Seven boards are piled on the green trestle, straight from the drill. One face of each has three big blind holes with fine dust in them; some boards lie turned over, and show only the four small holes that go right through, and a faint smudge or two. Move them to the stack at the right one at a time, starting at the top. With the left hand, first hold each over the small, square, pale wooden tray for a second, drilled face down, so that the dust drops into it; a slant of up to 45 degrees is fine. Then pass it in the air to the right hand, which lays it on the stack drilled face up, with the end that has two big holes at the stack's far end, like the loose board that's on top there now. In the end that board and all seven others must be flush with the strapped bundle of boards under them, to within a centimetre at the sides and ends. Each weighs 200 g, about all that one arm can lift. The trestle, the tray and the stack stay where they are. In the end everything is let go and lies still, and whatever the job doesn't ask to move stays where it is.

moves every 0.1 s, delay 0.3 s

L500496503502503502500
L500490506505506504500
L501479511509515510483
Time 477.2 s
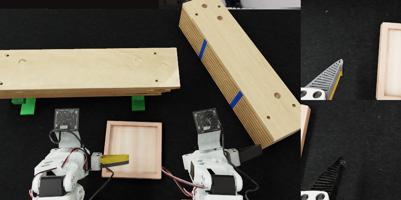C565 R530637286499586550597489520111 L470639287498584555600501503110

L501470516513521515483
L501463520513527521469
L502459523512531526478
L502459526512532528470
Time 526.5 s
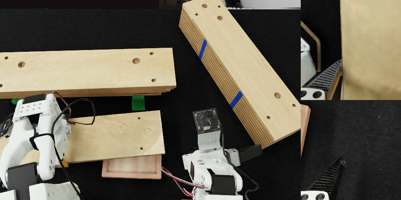C565 R530637286499586550597489520111 L463637280508593465493535593093

L492480502517498505490
L491480506520498507490
L492479512520499508490
L493476517520500509490
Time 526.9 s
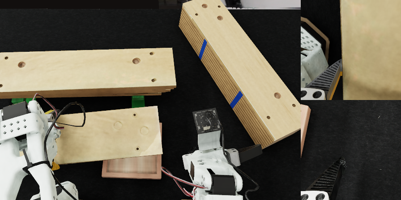C565 R530637286499586550597489520111 L461629279505598481490519598093

L497476522517500507490
L500478524514500504490
L503481526510502502490
L505483527507502501490
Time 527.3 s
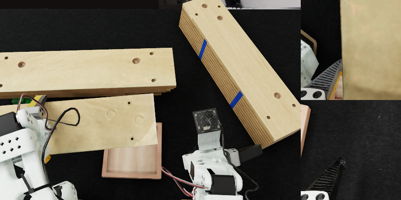C565 R530637286499586550597489520111 L458621284496600507488493599093

L508486528506502500490
L509488529505502499490
L511491530504503499490
L512492530504503499490
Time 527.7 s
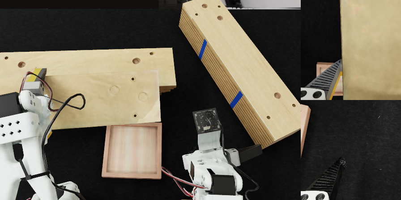C565 R530637286499586550597489520111 L460614293494598518490482598093

L513496529503502499490
L513498529503502499490
L512503527501502499490
L510504525
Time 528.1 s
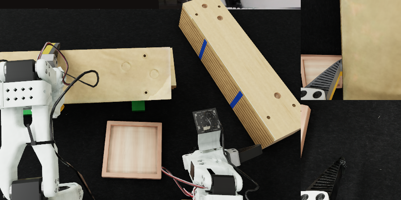C565 R530637286499586550597489520111 L465612304496598520492479598093

L507504517501500499490
L505502512
L502500507
L501498505
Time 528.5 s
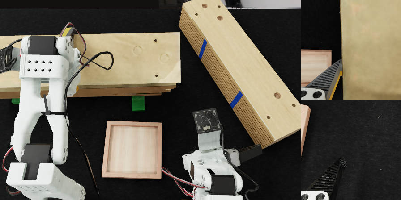C565 R530637286499586550597489520111 L469614313498598519494480598093

L500498504
L500498504
L500498504
L500498504
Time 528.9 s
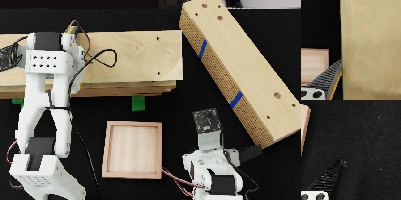C565 R530637286499586550597489520111 L470615315498598519493481598093

L500498503
L500499502
L500499502
hold
hold
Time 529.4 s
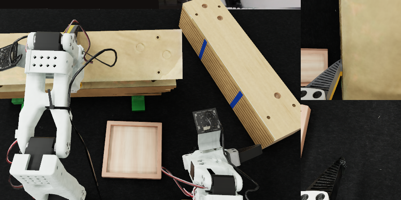C565 R530637286499586550597489520111 L470615315498598520493480598093

hold
hold
L501504500498500500490
L502507500496500500490
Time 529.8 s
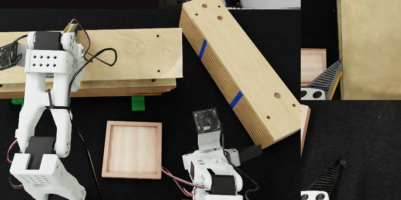C565 R530637286499586550597489520111 L470614316498598521493479598093

L502508501495500500490
L503509501495500500490
L503508500496500500490
L502507499496500500490
L502507498496500500490
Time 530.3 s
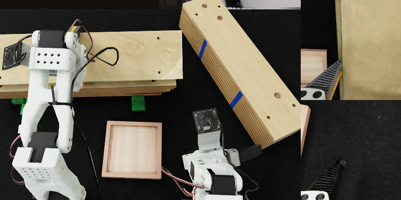C565 R530637286499586550597489520111 L470617316498599517493483598093

L502508498495500500490
L502506498496500500490
L502505498496501500490
L501505497496501500490
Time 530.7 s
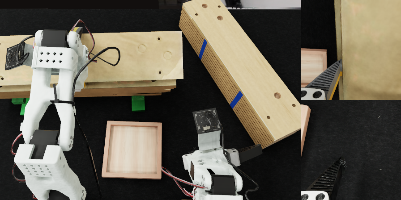C565 R530637286499586550597489520111 L471618317498599516493484598093

L501505497497501500490
L501505497497500500490
L501505497496500500490
L501503498
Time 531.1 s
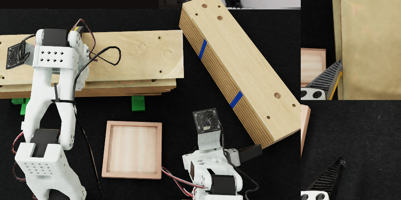C565 R530637286499586550597489520111 L471618317498599516493484598093

L501503498
L501503498
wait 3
L501502498498501500490
L501503497
L501504496497500500490
L500504495496500500490
L499504496497500500490
L500504497
L499504497498500500514
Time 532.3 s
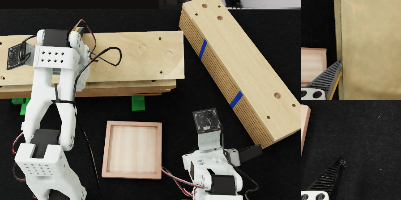C565 R530637286499586550597489520111 L471618317498599516493484599093

L499503498
L499503498497500500500
L499503498498500500493
L499503498498500500491
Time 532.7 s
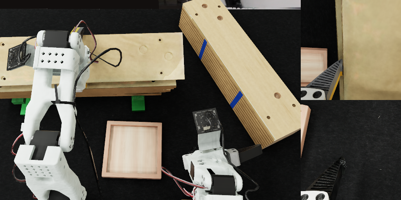C565 R530637286499586550597489520111 L471618316498599516493484599098

L500503499498500500493
L499502499
hold
hold
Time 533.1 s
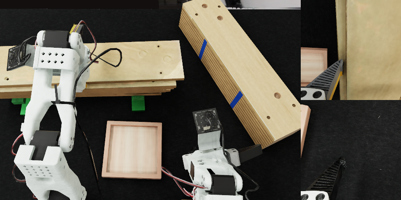C565 R530637286499586550597489520111 L471618316498599516493484599097

hold
L500501500499500500509
L500501500499500500509
L500501500499500500507
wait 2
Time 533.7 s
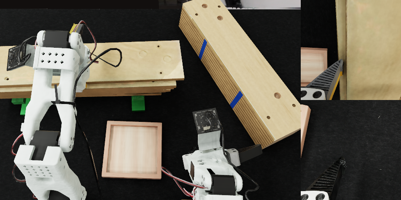C565 R530637286499586550597489520111 L471618316498599515493484599101

hold
hold
hold
hold
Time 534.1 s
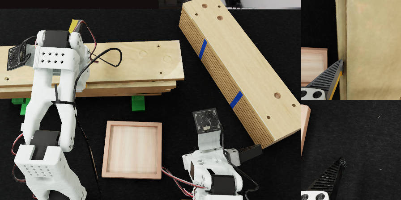C565 R530637286499586550597489520111 L471618316498599515493485599105

L500497498501500500500
L500494497
L500489494504500500500
L500484493506501500500
L501478494510501500494
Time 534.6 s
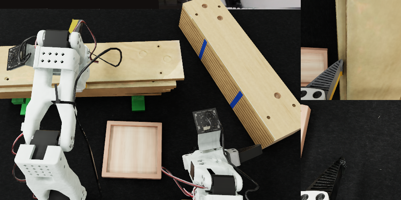C565 R530637286499586550597489520111 L471618316498599515493485599105

L501470498516501499494
L501475500514500499500
L501484502510500500500
L500487503509501500500
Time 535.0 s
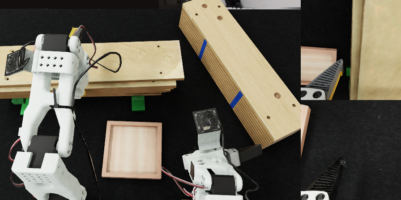C565 R530637286499586550597489520111 L471617312498599511493489599102

L500487503509501500500
L500487504509500500500
L500486504509500500500
L500490503507500500500
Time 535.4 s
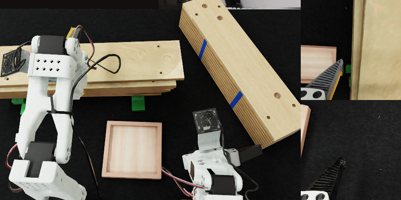C565 R530637286499586550597489520111 L471615311498599514493486599100

L500494502505500500500
L500497501
L500498502
L500498501
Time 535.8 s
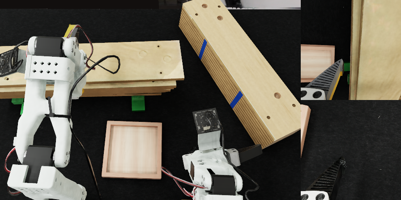C565 R530637286499586550597489520111 L471613311499598518493482598100

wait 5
L501499500501505501500
L501498501502510502500
L502496501506522505492
L503495500508532509492
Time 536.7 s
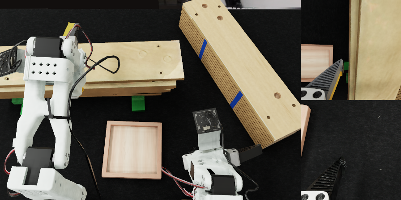C565 R530637286499586550597489520111 L472612312499598521494479598100

L503496499509538512488
L503496499510542515492
L503496498511542517487
L502497498511541519491
